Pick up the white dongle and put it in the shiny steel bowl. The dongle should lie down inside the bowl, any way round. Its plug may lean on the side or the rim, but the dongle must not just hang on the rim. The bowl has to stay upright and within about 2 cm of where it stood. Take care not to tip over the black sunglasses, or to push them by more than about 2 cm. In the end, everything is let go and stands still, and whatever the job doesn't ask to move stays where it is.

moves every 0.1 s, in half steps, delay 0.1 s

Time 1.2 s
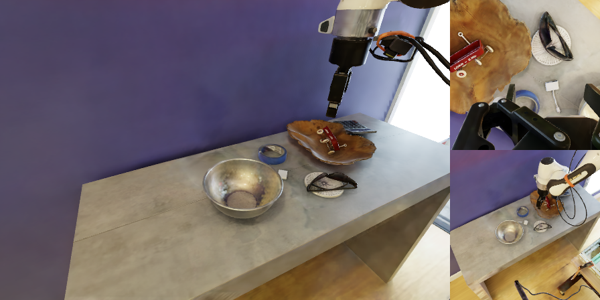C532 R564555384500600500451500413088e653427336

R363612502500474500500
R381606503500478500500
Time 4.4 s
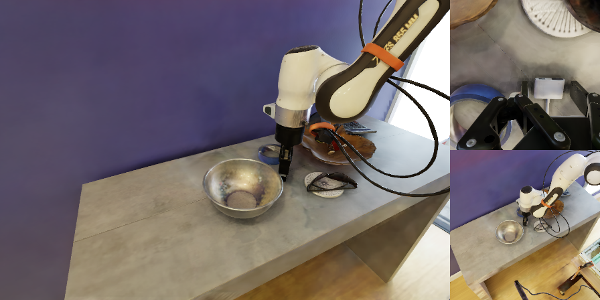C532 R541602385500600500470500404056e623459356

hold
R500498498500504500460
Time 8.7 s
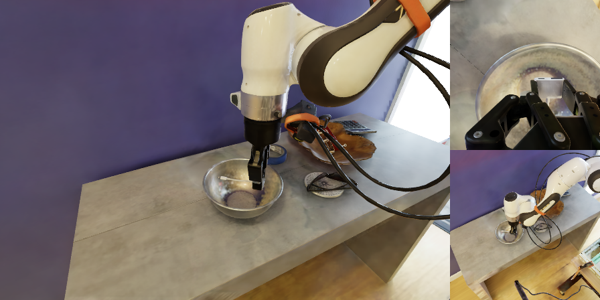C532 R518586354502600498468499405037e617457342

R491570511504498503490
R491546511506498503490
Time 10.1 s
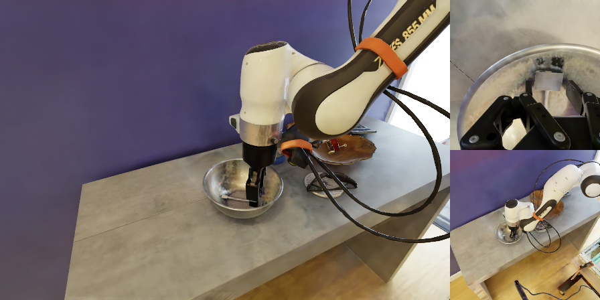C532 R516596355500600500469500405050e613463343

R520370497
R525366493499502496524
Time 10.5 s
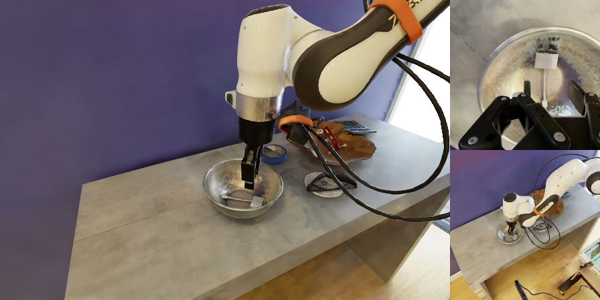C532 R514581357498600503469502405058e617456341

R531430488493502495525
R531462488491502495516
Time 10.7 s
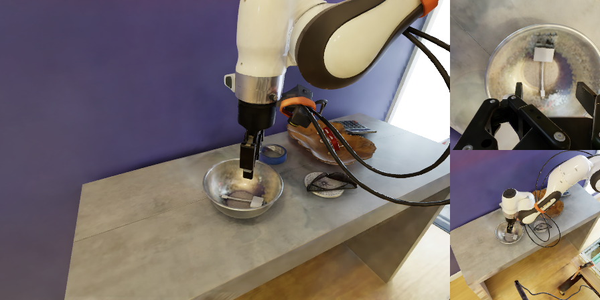C532 R513574357498600503469503405077e619453340

R531482488491502495507
R528490486491502495500
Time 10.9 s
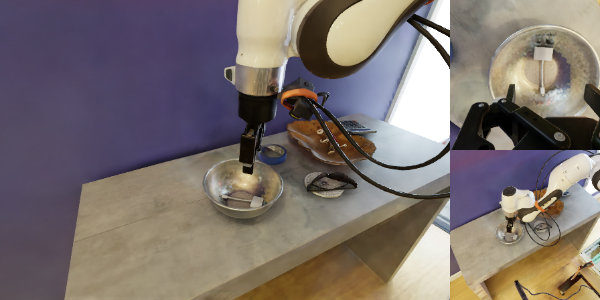C532 R514572357499600503469503405088e620451340

R528492486491500495500
R526490484492500497500
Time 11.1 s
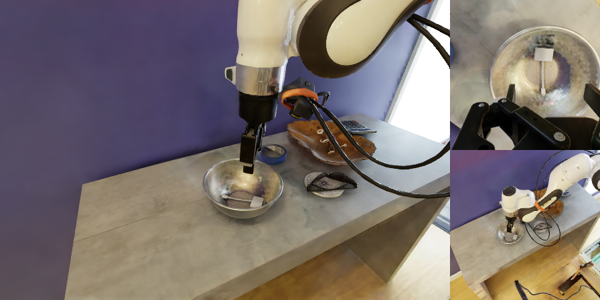C532 R514572357499600503468503405088e620451340

R524490485494500497500
R523488489494500497500
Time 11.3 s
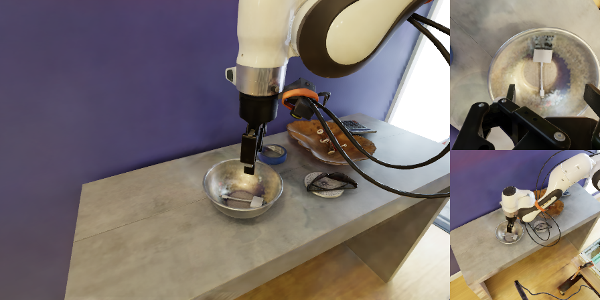C532 R514572356499600502468502405088e620451340

R519488493
R512490496
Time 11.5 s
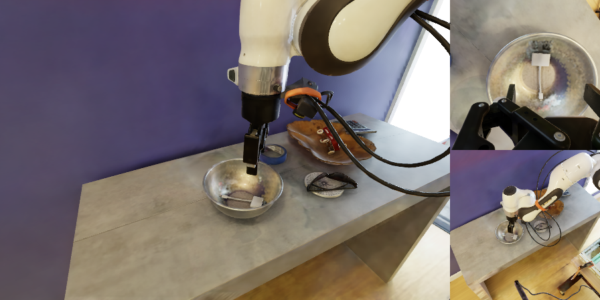C532 R516571355500600500468500405088e621450340

R506494499
hold
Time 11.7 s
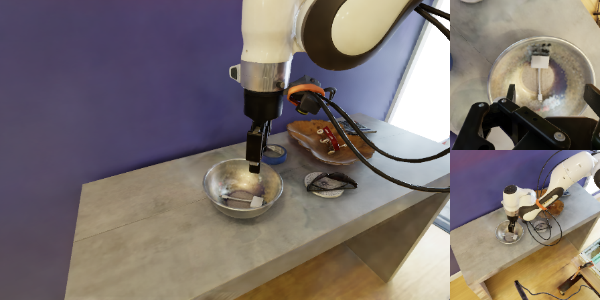C532 R517570355501600499468500405088e622449340

hold
R496504501
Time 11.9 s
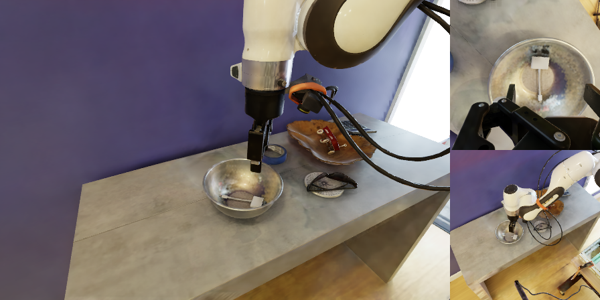C532 R518570355501600499468500405088e622449340

R496504501
R494504503
R494504503
R494504501
R494504503
R494504503
R494502503
R494502501
R494502501
R494502503
R494502503
R494502501
R496502501
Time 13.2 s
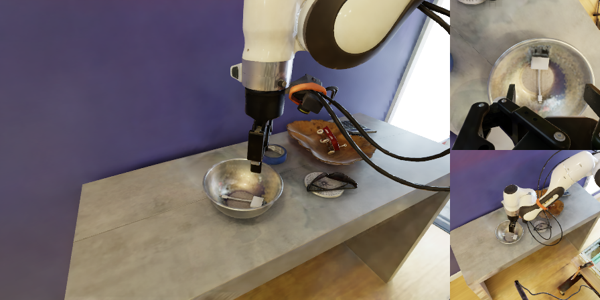C532 R517570355501600499468500405088e622449340

hold
hold
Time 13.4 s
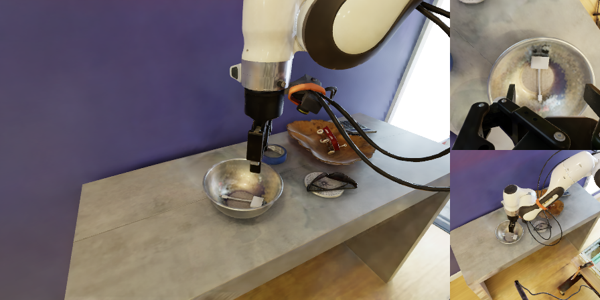C532 R517570355501600499468500405088e622449340

hold
hold
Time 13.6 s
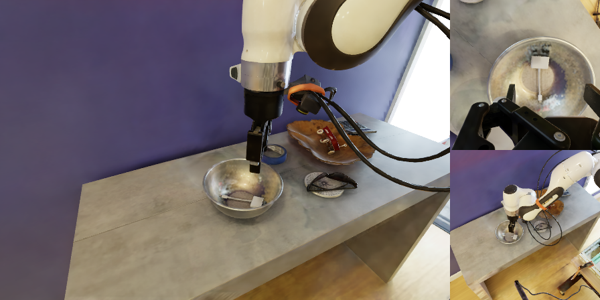C532 R517570355501600499468500405088e622449340

done
